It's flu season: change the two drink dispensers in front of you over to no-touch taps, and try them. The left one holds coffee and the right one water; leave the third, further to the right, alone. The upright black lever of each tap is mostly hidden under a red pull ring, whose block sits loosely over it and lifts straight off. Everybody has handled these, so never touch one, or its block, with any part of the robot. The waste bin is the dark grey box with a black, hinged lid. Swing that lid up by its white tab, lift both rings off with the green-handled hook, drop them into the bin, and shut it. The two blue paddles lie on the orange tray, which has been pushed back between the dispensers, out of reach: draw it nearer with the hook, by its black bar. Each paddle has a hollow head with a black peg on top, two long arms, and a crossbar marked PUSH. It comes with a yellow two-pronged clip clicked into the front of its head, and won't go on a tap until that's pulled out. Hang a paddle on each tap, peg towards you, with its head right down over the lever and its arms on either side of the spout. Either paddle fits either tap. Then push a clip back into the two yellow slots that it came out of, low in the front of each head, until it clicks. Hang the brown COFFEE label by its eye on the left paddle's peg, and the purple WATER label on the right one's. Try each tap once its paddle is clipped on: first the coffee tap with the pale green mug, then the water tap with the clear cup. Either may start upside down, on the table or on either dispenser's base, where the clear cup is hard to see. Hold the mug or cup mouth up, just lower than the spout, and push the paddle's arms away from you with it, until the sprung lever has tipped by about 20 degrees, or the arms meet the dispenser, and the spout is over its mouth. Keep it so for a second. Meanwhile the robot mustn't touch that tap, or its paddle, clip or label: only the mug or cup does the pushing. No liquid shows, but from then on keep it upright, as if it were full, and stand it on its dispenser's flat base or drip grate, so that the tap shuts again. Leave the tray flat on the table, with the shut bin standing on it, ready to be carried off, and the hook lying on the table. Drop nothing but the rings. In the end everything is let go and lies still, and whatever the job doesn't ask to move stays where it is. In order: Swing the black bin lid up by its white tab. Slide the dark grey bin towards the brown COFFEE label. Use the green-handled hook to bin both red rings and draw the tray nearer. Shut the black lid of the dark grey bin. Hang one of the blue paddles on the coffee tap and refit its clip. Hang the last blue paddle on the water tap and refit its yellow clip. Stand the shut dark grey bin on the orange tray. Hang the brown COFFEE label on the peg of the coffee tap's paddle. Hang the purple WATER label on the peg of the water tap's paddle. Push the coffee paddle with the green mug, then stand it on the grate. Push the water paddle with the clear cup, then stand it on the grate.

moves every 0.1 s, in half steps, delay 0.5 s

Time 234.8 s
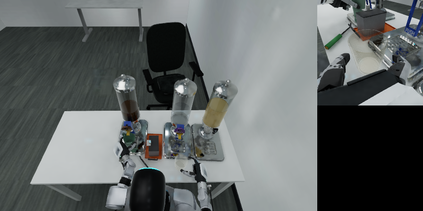C550 R548760347423537552555498583090e555720263 L450755388546528584413497549080e452732293

R479506512
R484504509
R487502506
R489500505
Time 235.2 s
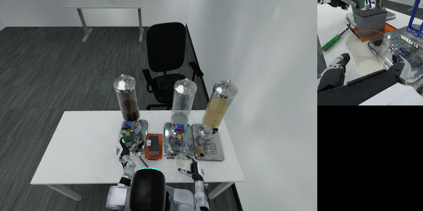C550 R544762350423537552556499583090e554722264 L450755388546528584413497549080e452732293

R488500504
R489498502
R491498504
R491498504
